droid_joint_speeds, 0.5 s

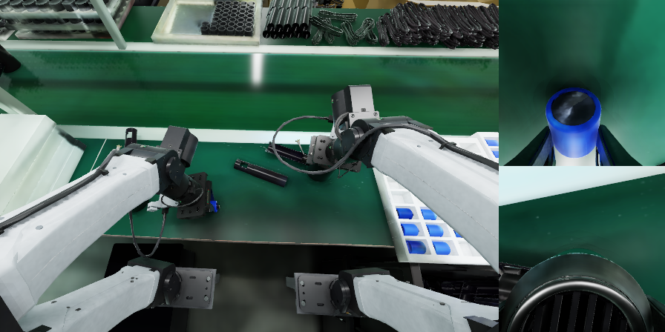R joints 7 81 51 -37 7 16, 316 -182 81, 40 -7 -91, -18 -98 0, 73. L joints -9 75 38 -49 16 -105, 188 123 32, 1 -29 -96, 100 9 -1, 29. Camera 38 9 549, 46 3 -89, 4 -100 -1

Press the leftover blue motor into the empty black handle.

[0.00, 0.00, 0.00, 0.00, 0.00, 0.00, 0.68, -0.19, 0.08, 0.45, -0.33, -0.01, -0.09, 1.00]
